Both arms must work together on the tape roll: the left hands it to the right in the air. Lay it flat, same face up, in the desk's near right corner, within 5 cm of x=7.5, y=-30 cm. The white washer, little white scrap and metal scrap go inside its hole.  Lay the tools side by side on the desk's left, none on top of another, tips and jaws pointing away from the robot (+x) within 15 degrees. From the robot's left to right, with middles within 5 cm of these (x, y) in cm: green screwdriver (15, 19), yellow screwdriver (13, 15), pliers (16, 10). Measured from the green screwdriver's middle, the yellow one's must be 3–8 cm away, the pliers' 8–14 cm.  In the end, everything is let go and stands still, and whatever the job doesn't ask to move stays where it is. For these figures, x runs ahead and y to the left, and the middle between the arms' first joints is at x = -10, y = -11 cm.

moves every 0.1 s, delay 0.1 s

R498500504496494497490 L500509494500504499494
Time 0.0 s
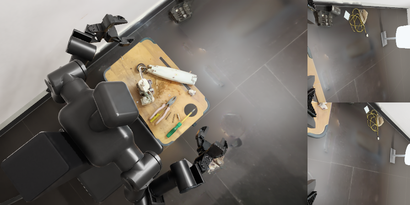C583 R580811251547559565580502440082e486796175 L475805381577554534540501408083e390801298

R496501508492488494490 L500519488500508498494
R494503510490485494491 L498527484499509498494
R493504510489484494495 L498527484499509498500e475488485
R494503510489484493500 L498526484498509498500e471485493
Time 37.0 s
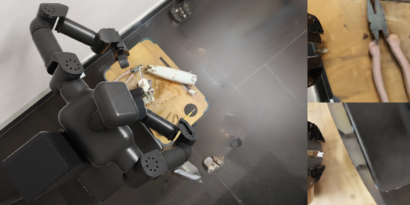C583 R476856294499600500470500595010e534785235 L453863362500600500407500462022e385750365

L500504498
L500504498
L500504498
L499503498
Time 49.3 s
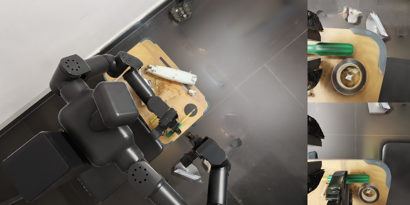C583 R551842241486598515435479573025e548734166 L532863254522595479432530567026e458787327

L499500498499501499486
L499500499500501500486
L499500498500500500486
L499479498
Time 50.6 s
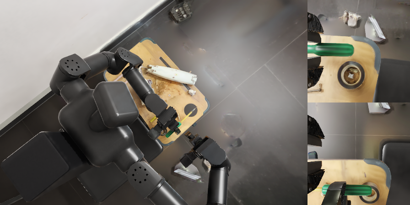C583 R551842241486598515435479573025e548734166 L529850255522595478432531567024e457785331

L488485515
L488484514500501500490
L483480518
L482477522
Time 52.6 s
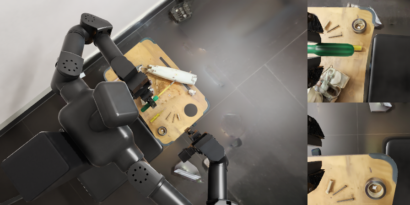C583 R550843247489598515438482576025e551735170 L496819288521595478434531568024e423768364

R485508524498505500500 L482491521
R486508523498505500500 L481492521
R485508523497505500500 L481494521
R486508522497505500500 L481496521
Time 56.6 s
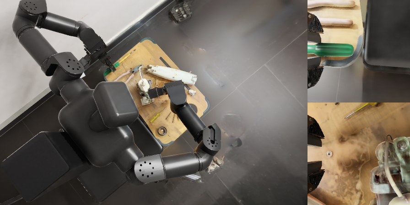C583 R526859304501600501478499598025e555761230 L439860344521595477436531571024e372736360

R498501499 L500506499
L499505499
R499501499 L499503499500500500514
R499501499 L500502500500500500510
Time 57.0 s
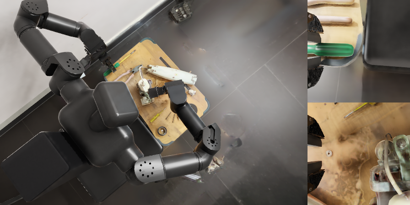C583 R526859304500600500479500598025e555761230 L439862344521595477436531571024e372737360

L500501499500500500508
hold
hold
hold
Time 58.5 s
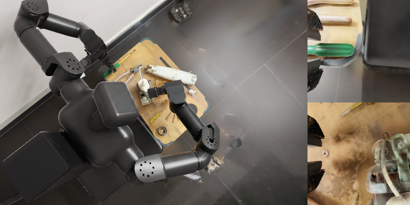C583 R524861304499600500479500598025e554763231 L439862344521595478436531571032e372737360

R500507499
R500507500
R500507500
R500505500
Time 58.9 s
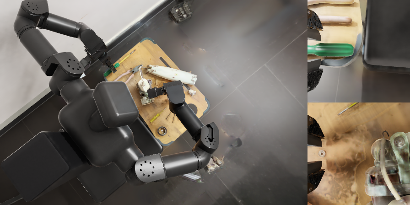C583 R524863304500600500479500598025e553764231 L439862344521595478436531571032e372737360

R500504499
R501503500
R501503500
R500503500
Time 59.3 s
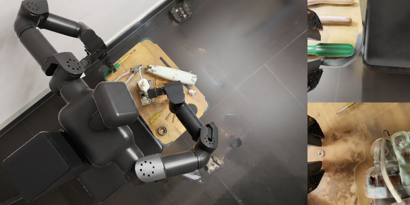C583 R524865304500600500479500598025e553764231 L439862344521595478436531571032e372737360

R500503500
R500503500
R501503500
R500504500
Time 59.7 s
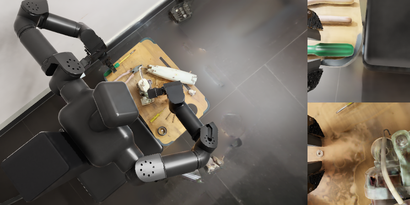C583 R524865304500600500479500598025e553765231 L439862344521595478436531571032e372737360

R500504500
R500503500
R500504500
R500500500
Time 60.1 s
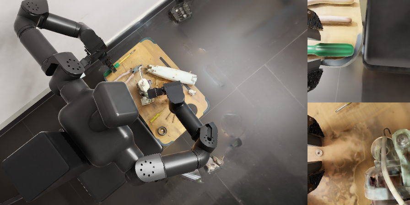C583 R524866304500600500479500598025e553765232 L439862344521595478436531571032e372737360

R500500500
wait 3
R500499499
R500499499500500500475
R500499500500500500475
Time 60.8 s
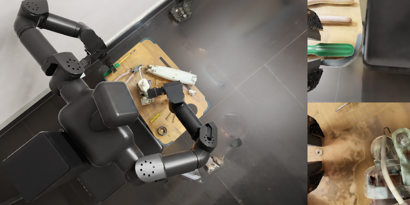C583 R524866304500600500479500598022e553765232 L439862344521595478436531571032e372737360

R501500500500500500483
R501500499500500500489
R501500499500500500489
R501500499500500500489
R501481500
R501462500
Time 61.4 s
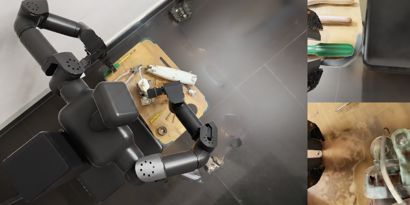C583 R524865303499600499479500598012e553764232 L439862344521595478436531571032e372737360

R501469505
R500488504
hold
hold
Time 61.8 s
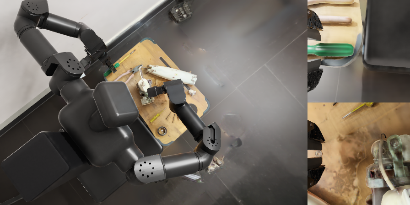C583 R524856304500600500479500598012e555761230 L439862344521595478436531571032e372737360

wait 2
R497499489500498500490 L498487504
R495499477500496500490 L495474508
R494500474500496500490 L504468502501500500486
R494500479500496500490 L514469490502500501486
R494500483500496500490 L518471482501500500488
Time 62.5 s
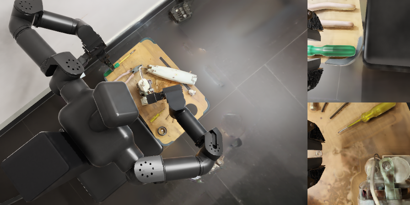C583 R522856296500600500475500597012e557760224 L438853344519596478436529571027e370732359

R495500483500496500490 L519474481501500500495
R495499483501496500490 L521477481502499501500
R495499483501496500490 L524478477502500501500
R496499488 L518484483
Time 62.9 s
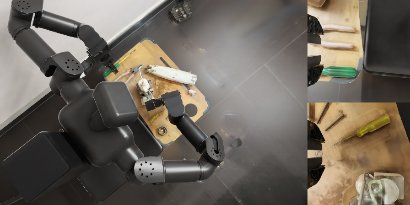C583 R521856289500600500470500595012e558759219 L445844336517597481434526571019e370731359

R497500489500497500490 L517484483
R497499486500497500490 L519482482502499501500
R496500483500497500490 L524478476
R496500489 L518484482
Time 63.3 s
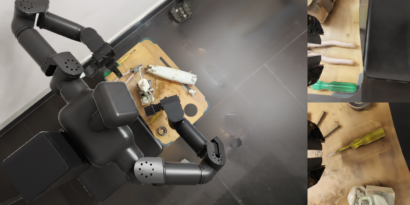C583 R520856283500600500466500594012e559758214 L452837329515597483433523571019e372734360

R495500484500496500490 L516487485501501500500
R494499477500495500490 L517486484502500501500
R493500471500494501490e499498473 L522484478501500500500
R492499472501494501490e498499473 L521486479501500501500
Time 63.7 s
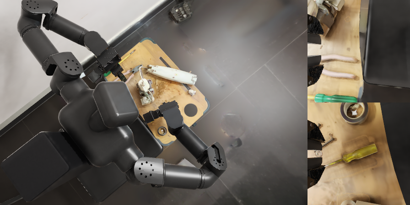C583 R518856275500600500461500592012e559757208 L458832322514598485433520571019e377739363

R491500471500495501490 L522488479501501501500
R490500471500495501490 L522489479
R491500471500494500490 L523491478501500500500e527533503
R491500471500494500490 L523492478e530536500
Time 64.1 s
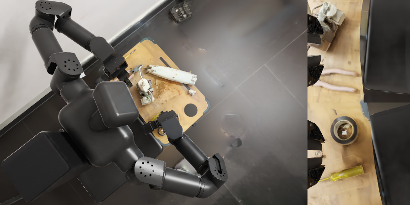C583 R516856264500600500455500589012e558755198 L466828314512599487433517572019e388749366

R490501471500494501490 L523494476500500500500
R491502471500494501490 L523496478501500501500
R494508479499496501490 L524498478
R495514488 L524499479501500501500
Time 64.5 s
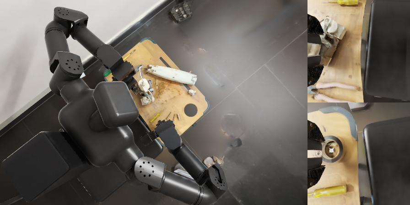C583 R514856252500600500448500585012e557753189 L475826306510599489432515572019e401762365

R499511496 L523500480
R499505498 L523500478501500501500
R500501501501500500514 L523503480502500501500
R500501501501500500508 L524505480e543505494
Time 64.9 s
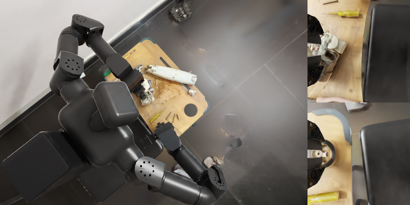C583 R513859250500600500447500585012e556754189 L482826299508599491431512572019e414771362

R500500500500500500506 L523508482502500501500e542499495
L522510484503500502500
R500489500 L521513484
R500478500 L520515486501500501500e532498491
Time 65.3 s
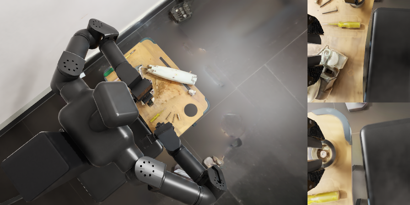C583 R513859250500600500447500585019e556753188 L493829290506600494431509572019e432774358

R511479499502498501506 L519517488502500502500e531494493
R522486497504497502506 L518518490503501502500
R530490495504497501505e491482471 L516520490
R531491495503497501500 L515521492501500501500
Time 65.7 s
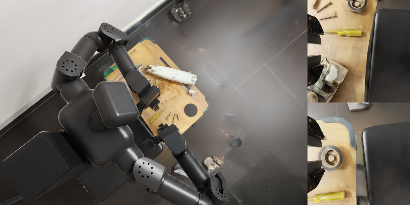C583 R517852249497600502444496583023e555747181 L500836286504600496431506572019e443774354

R530492495503498502500 L513521493e520495492
R531491495504498501500 L512521492501500501500e521493493
R532491494504497501500 L512519496503500501500
R531491494504497501500 L511519495
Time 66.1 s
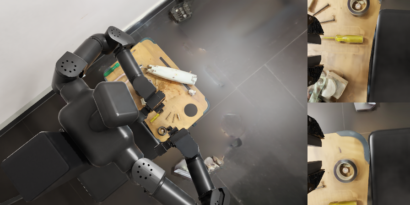C583 R528849246493600507441490580025e552741172 L505845283503600497430504572019e450774351

R532490494503497501500 L512518494501500501500
R531490493503497501500 L510518494
R529491495503498501500 L509514494501500501500
R526493495503498501500 L506512496e511498493
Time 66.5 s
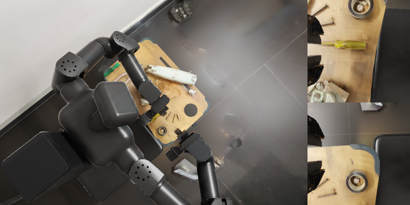C583 R537846244490599511438485577025e549737168 L509851281502600499430502572019e454775347

R521494496503498501500 L505509496e509497495
R514496497 L503505500
R511497498 L503503499
R510497498501499500500 L503503499
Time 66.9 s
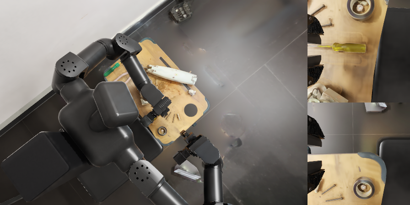C583 R545844242488598514436482575025e548736166 L511855280501600500430501572019e457775345

R511497498 L502503498
R509497498501500500500 L501502499
R508497499 L501502498
R508497499501499500500 L502502498500500501500
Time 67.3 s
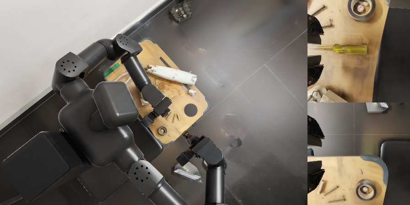C583 R548843241487598515435480574025e548735166 L512855279501600500430501571019e457775344

R508497499 L501502498
R508498499 L501502499
R506498499
R504499500
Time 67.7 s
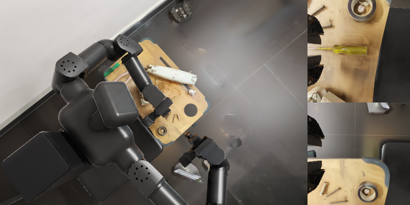C583 R550842241486598515435480573025e548735166 L512856279500600500430500571019e458775343

R502499500
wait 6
L502509500500502500500
L503517500500505500500
L501519501501503500500
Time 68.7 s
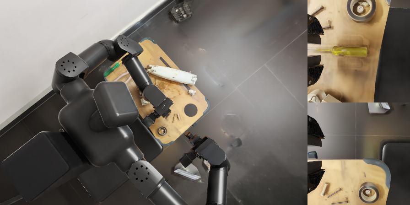C583 R550842241487598515435480573025e548735165 L513858279501600500432501573019e458775343

L500517501
L500510500500500500481
L500503501500500500481
L501500500500500500487
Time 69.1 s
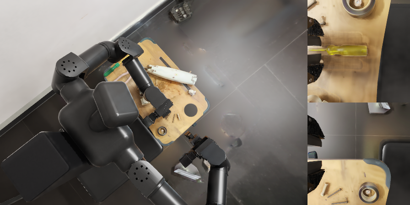C583 R550842241487598515435480573025e548735165 L513864279500600500433500574013e459777341

hold
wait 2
L500478501
L500457501
L504467500e499495506
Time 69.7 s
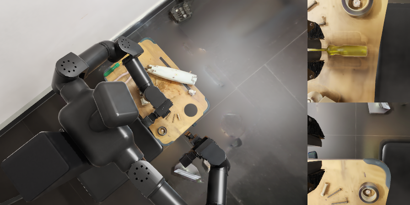C583 R550842241487598515435480573025e548735165 L512859279499600500433499575004e458776342

L504489501e498501501
hold
L500500502
L501499502
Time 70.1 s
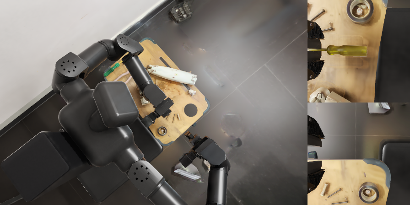C583 R550842241487598515435480573025e548735165 L513853278500600500433500574004e458775343

L501500502
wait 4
L482486504
L465471509
L457465510
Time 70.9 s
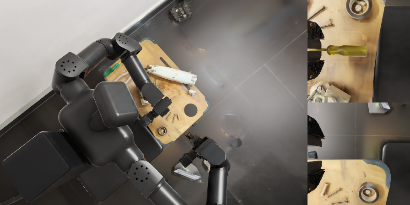C583 R550842241487598515435480573025e548735165 L508850280500600500433500574004e455774346

L459464510
L461468511e483480525
L464472512e486476525
L470480514
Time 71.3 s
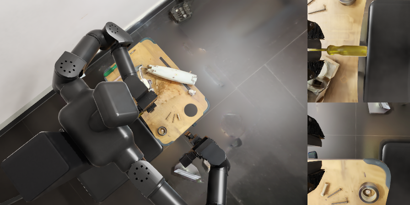C583 R550842241487598515435480573025e548735165 L492836284500600500433500574004e446770356

L474486514
L478491517
L479493519e482477518
L481496520e481474518
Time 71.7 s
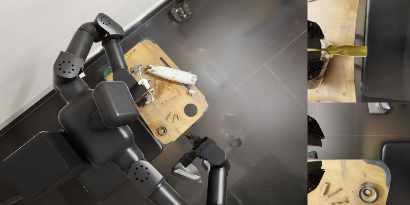C583 R550842241487598515435480573025e548735165 L482831290500600500433500574004e437764363

L482497523
L483500524
L483501524
L485502524
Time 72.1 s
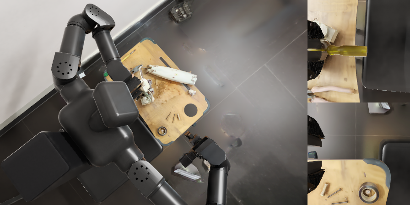C583 R550842241487598515435480573025e548735165 L475830300501600500433500574004e427755369

L486503524
L488506525
L489507526
L491509526
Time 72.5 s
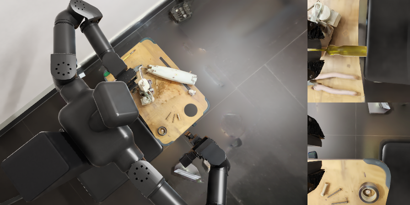C583 R550842241487598515435480573025e548735165 L470832309501600500433500575004e414750372

L493510526
L494512526
L495512526
L496513526
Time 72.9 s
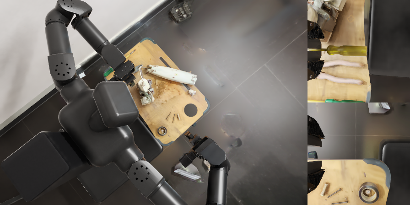C583 R550842241487598515435480573025e548735165 L467836320500600500433500575004e404746372

L497513526
L496513526
L496513526
L496513526
